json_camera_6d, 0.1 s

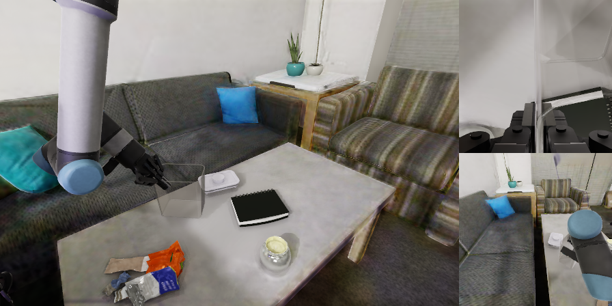R -197 92 687, 63 69 36, 8 -52 85, 4. Camera 572, -2 -88 -48
{"arm": {"position": [-0.197, 0.092, 0.687], "rotation": [-0.775, 0.506, 0.379, 0.077, -0.519, 0.851], "gripper": 0.004}}

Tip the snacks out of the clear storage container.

{"arm": {"position": [-0.197, 0.113, 0.700], "rotation": [-0.774, 0.507, 0.380, 0.078, -0.520, 0.851], "gripper": 0.000}}
